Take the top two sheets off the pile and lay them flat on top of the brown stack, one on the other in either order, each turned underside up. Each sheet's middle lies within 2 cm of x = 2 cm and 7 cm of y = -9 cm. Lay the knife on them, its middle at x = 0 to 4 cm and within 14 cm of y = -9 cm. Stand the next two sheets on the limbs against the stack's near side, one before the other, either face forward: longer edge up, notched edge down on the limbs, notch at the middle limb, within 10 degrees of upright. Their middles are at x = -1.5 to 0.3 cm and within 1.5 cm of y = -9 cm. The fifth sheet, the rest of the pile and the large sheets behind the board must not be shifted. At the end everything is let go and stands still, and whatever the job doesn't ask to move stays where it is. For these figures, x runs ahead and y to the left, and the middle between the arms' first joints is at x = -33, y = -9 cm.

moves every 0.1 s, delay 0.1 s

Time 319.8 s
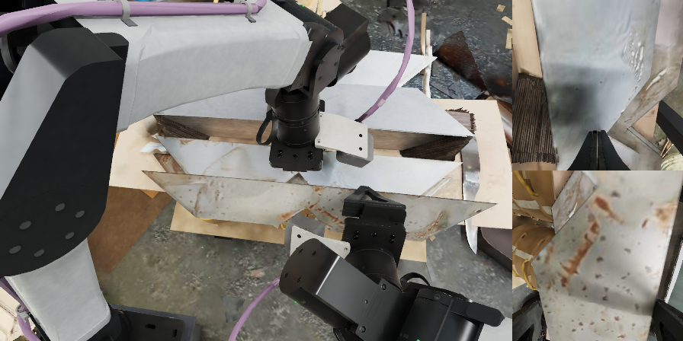C566 R531619287511563577508422562075 L512625308508599491486492401000

R503503498 L497510496
R503503498 L497510496
R503503498 L497509496
R503503498 L497509496
R503503498 L496509496
R503503498 L496509496
R503503498 L497509496
R503503498 L497509496
R502503498 L496509496
R501502499 L496509496
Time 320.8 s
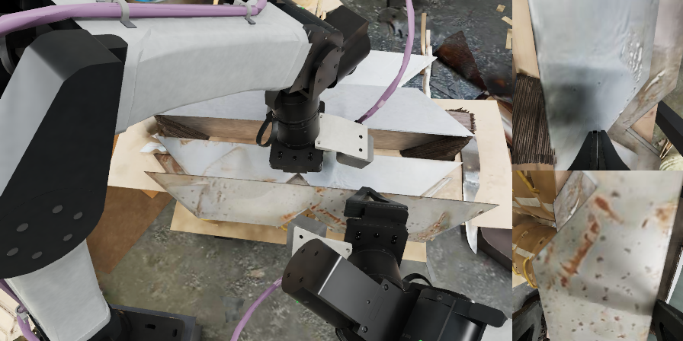C566 R531620287511563577508422563075 L512625308508599491486492401000

L496510496
L496510496
L497509496
R503503497498501499490 L498505497
R505505494497501498490 L499501498
R506506490495501499490 L499496498499500502509
R506505488495502500490 L500491499499500502509
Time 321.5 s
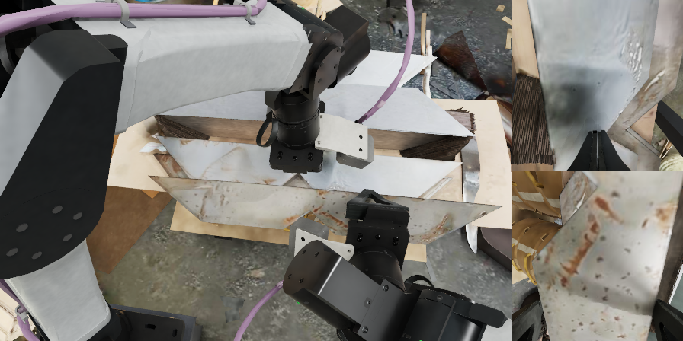C566 R532620286512564576506423564075 L512625307508599491486492401000

R505504487495502501490 L501487501501500501516
R504504486495501501490 L503485503503500500510
R502503486495501502490 L504488503507500500517
R501502487495501502490 L507489504510500499512
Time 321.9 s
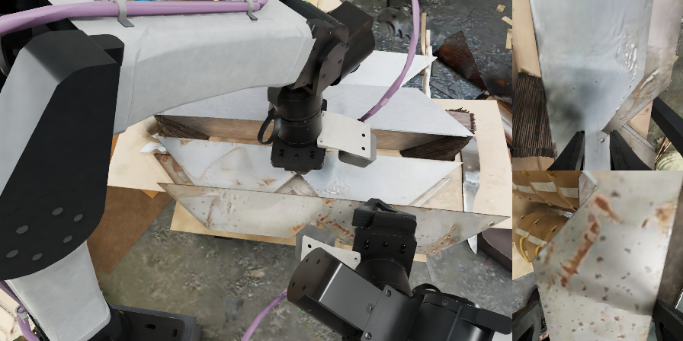C566 R534622283514568572507426567075 L512624307507599491486492401019

R499500489496500502490 L509489507514500498516
R497498492497499503490 L509491509515499497510
R496497495499500503490 L507497509513499497509
R496497498 L506500510511499497500
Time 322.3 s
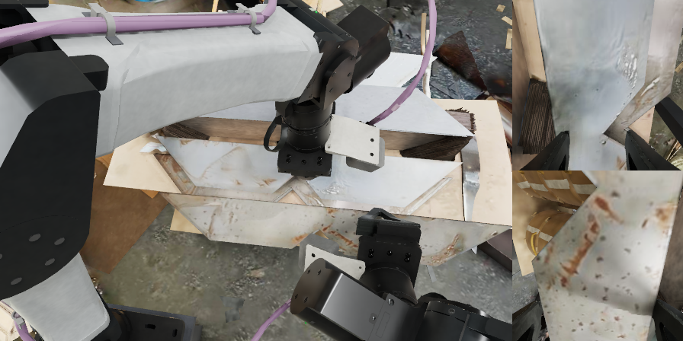C566 R535622280513570570507429570075 L514622307507600499485500401037

R496498499 L504503509508499498500
R497498499 L504503509506499498500
R496498499 L503504508505499498500
R496498500 L503506508504499498500
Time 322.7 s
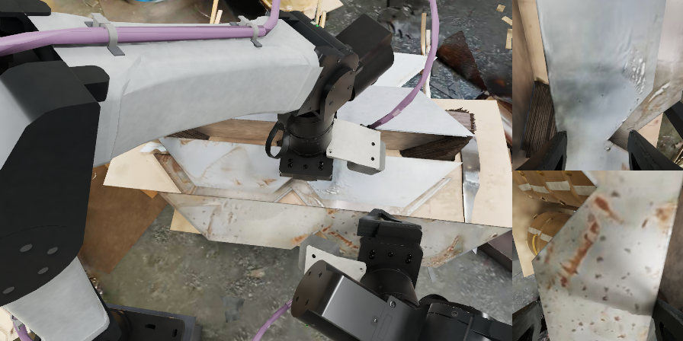C566 R535622280512571570508429570075 L515623308507600505485506401041

R496498500 L503509508504499498500
R497498500 L503510508503499498500
R496497500 L503509508503499498500
R497498500 L503509507503499498500
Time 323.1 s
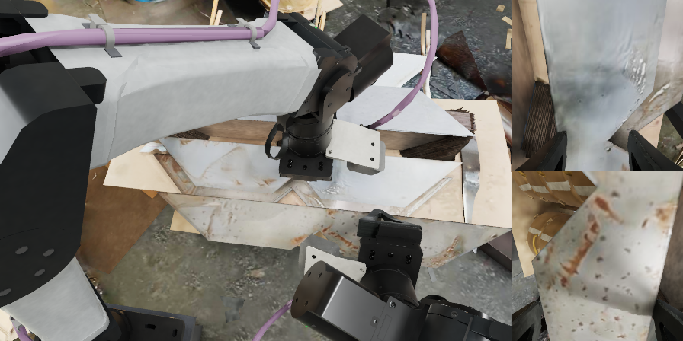C566 R535622279512571570508429570075 L515624308508600505485506401041

R496497500 L504509507503500498500
R496497500 L503509507503500498500
R496497500 L503509507503499499500
R496497500 L504509507503500499500
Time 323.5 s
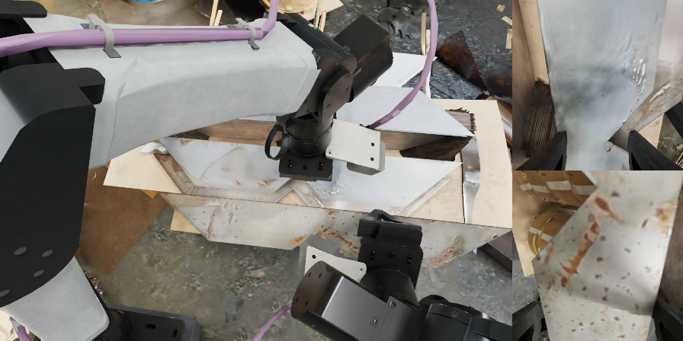C566 R535622279512571570508429570075 L515624308508600505485506401041

R496497500 L504509507503500499500
R496497501 L503509507503499499500
R497497501 L503509508503499499500
R498498501 L503509508503499499500
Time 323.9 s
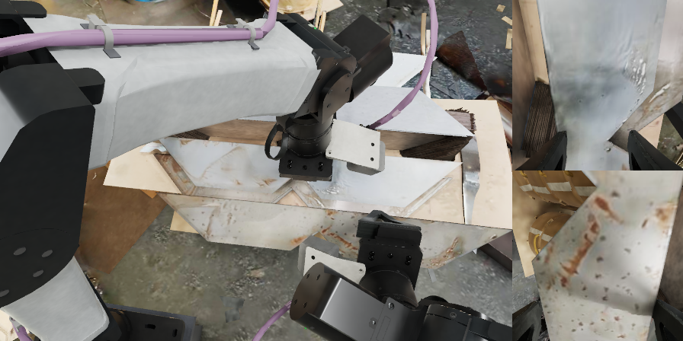C566 R534622279512571570508429570075 L515624308508600505485506401041

R498499501 L503509507503499499500
R498499501 L503509507503499499500
R498499501 L503509507503499499500
R498498501 L503509508503499499500
R498498501 L503509508503499499500
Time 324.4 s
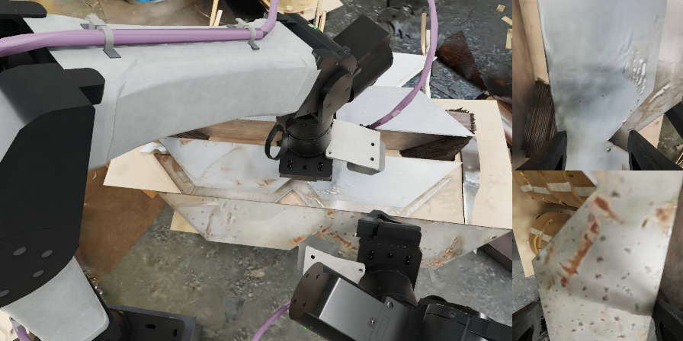C566 R534622279512571570509429570075 L515624308508600506486507401041

R498498501 L503509508503499499500
R499499501 L503509507503499499500
R499499501 L503509507503499499500
L503509507503499499500
L503509508503499498500
L503503505503499498500
L502498503503500499500
L503497506503500499500
L503497509503499499500
L503497509503499499500
L503497509503500499500
L504497509503500498500
L504497509503500498500
L504497508503500498500
L504497507503500499500
L504497507503500499500
L504497508503500499500
L504497508503500498500
L504497508503500498500
L504497508503500498500
L504497507503500499500
L504497507503500499500
L504497507503500499500
L504493506
L504488505
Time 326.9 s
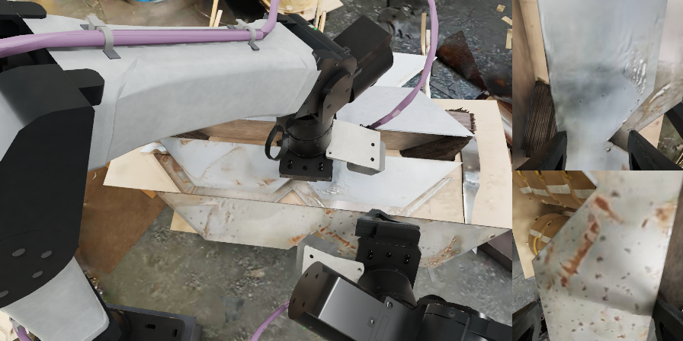C566 R534622279511571570509429570075 L515623308508600506486507401041

L503489504
L501492502
L499497501
L499500501
